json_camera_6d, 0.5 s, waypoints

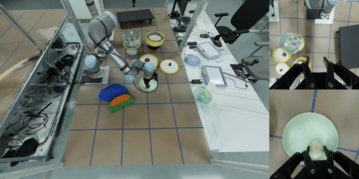R 121 -42 1137, 1 49 87, 22 85 -48, 58. L -10 -924 1165, 0 49 87, -7 -87 49, 57. Camera 998, -1 -49 -87
{"right": {"position": [0.121, -0.042, 1.137], "rotation": [0.976, -0.193, 0.100, 0.217, 0.851, -0.479], "gripper": 0.058}, "left": {"position": [-0.010, -0.924, 1.165], "rotation": [-0.998, 0.058, -0.033, -0.066, -0.869, 0.490], "gripper": 0.057}}

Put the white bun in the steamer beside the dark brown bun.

{"right": {"position": [0.120, -0.041, 1.138], "rotation": [0.976, -0.194, 0.099, 0.217, 0.850, -0.480], "gripper": 0.045}, "left": {"position": [-0.010, -0.924, 1.165], "rotation": [-0.998, 0.057, -0.033, -0.066, -0.870, 0.489], "gripper": 0.057}}
